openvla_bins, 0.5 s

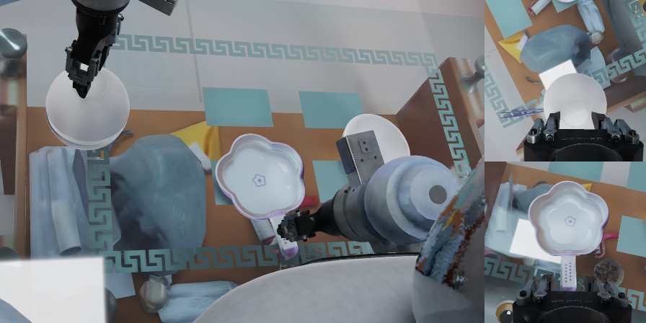R 77 98 923, -34 20 92, 91 -18 38, 45. L -210 -112 859, -27 45 85, -29 81 -51, 48. Camera 878, 27 -44 -85

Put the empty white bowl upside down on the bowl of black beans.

128 128 128 128 128 128 111 125 131 135 133 131 127 8
